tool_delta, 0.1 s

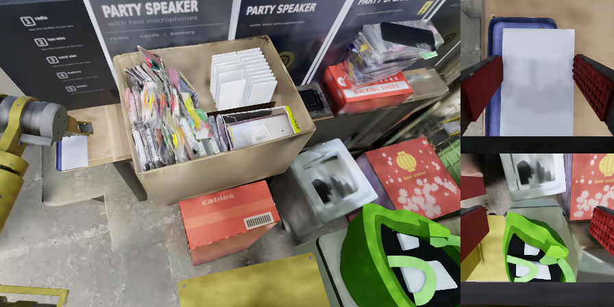R 563 501 305, 0 100 1, 97 -1 23, 83. L -369 721 384, -11 91 39, 96 0 27, 63. Camera 749, 10 90 43, 99 -11 0

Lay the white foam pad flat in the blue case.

R500500500500500500500 L501497500500500500498
